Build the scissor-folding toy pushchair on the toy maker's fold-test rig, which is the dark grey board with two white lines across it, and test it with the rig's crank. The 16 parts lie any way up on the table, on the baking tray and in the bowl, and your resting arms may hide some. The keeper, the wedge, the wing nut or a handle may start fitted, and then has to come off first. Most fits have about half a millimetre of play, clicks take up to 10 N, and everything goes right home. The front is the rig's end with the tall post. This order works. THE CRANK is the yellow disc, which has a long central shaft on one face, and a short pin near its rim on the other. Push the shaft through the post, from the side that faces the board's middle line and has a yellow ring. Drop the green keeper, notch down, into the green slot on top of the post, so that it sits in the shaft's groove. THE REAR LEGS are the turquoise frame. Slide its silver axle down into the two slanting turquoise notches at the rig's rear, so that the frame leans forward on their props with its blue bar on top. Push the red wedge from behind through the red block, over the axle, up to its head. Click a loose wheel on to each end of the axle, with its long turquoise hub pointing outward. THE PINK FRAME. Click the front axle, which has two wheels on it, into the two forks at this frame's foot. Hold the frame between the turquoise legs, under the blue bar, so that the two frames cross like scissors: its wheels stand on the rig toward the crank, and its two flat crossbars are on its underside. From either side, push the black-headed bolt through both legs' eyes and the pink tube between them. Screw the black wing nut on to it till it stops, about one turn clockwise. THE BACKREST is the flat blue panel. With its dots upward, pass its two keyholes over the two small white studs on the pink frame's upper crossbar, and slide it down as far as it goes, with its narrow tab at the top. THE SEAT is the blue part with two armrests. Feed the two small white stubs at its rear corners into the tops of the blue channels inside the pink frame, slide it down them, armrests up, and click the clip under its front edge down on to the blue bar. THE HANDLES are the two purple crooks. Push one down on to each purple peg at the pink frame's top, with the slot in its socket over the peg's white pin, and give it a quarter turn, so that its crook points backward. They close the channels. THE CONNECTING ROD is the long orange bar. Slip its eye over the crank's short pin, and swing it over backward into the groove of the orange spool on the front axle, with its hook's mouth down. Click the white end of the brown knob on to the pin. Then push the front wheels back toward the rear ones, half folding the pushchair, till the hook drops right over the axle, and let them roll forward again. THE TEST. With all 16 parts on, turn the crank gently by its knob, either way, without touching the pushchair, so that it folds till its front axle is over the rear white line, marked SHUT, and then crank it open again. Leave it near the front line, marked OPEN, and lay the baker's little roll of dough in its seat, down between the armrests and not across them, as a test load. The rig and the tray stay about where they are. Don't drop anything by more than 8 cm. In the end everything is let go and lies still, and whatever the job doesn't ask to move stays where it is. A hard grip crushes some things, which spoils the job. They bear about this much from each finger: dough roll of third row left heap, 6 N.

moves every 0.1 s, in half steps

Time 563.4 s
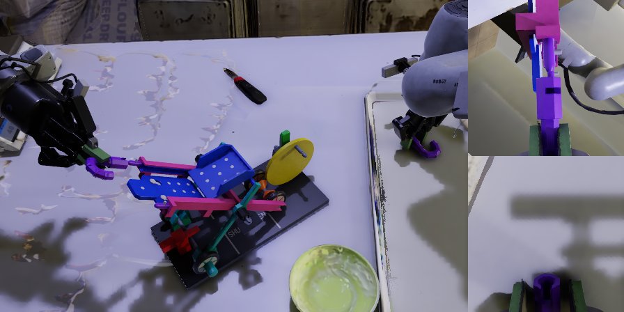C550 R582709424495600503590503543034e605588318 L440637362577536448558427537013e417554302

R503496488 L506500503
R503496490 L504500502
R503496492
R502496496
hold
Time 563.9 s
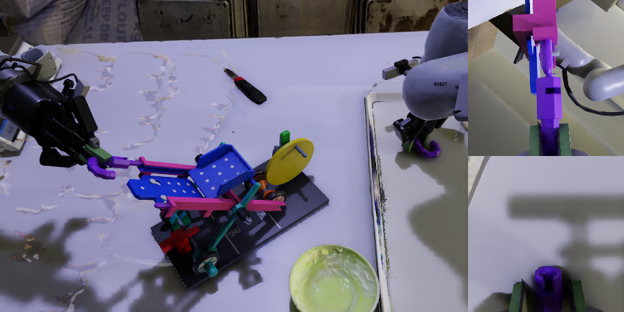C550 R582708422496600503590503543034e605586317 L440637362578535448558427537013e417554302

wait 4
L500502504
L502506504
L505510507
L507514509
L507514509
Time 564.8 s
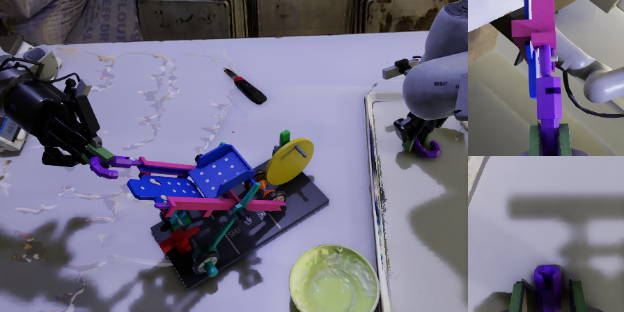C550 R582708422496600503590502543034e605586317 L441637362578536448558427536013e417554302

L509516509
L511518509
L511518509
L513520510
L515522512
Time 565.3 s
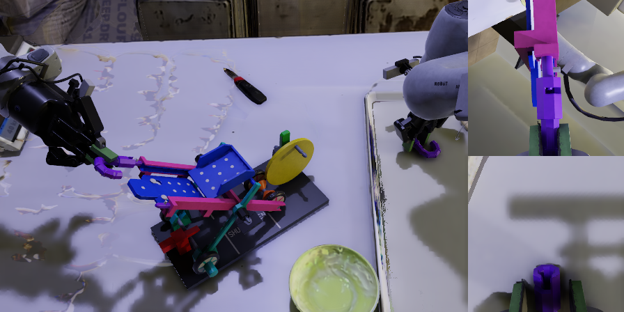C550 R583708422496600503590502543034e605586317 L442639363578537449558427536013e418554302

L515520510
L513520510
L513518512
L511516509
L509514509
